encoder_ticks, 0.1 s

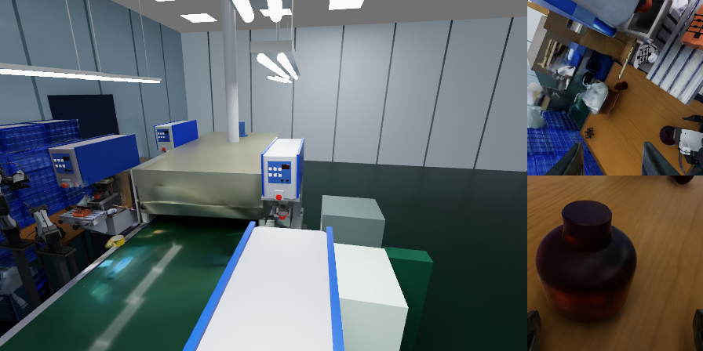R joints 61 164 80 59 36 9, 352 272 25, 87 36 -34, 41 -91 10, 97. L joints 51 48 79 -80 50 97, 190 188 519, 86 -16 -48, -49 -48 -73, 37. Camera -1129 -1723 1119, 93 19 -31, 20 -98 0
2742,3919,2959,2724,2455,2154,97,2629,2593,2945,1143,2620,3151,37

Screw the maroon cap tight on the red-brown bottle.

2747,3870,2935,2749,2458,2144,98,2629,2593,2945,1143,2620,3151,36
